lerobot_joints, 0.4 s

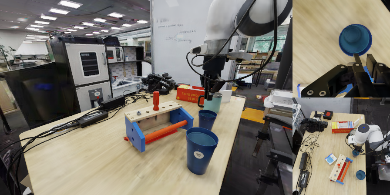R joints -5 1 14 -151 -3 152 -35, 421 64 164, -1 -2 -100, -71 70 -1, 17. Camera 313 604 342, 60 -72 -34, -77 -64 -1
{"j1.pos": -5.0, "j2.pos": 1.3, "j3.pos": 13.9, "j4.pos": -151.1, "j5.pos": -3.2, "j6.pos": 152.4, "j7.pos": -35.1, "grip.pos": 19}

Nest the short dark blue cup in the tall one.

{"j1.pos": -6.0, "j2.pos": 4.8, "j3.pos": 13.1, "j4.pos": -153.1, "j5.pos": -3.4, "j6.pos": 158.3, "j7.pos": -41.7, "grip.pos": 20}
